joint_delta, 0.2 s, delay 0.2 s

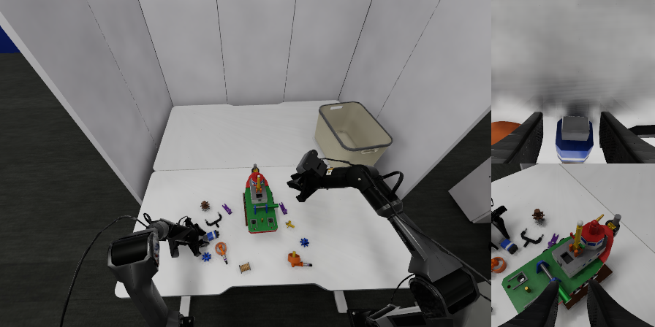R joints 19 91 -90 29 56 -42, 370 -83 343, 43 62 -66, 82 -58 -1, 24. L joints 13 111 -47 -56 40 -55, 318 257 20, 16 -49 -85, 93 36 -3, 45. Camera -45 70 929, 65 0 -76, -3 -100 -3

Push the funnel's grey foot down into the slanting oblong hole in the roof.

R500500500500500500501 L496501501497489512501
